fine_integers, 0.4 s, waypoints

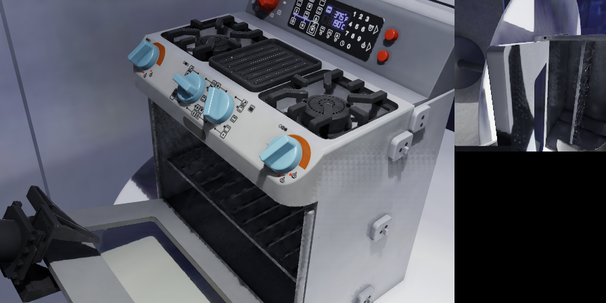R 325 93 121, 82 -5 -57, 56 -7 82, 74. Camera 147 -413 670, 54 60 -58, 74 -67 0
32545,9299,12076,17148,15524,8541,7400

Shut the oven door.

34971,8846,20615,14501,13281,10000,7400
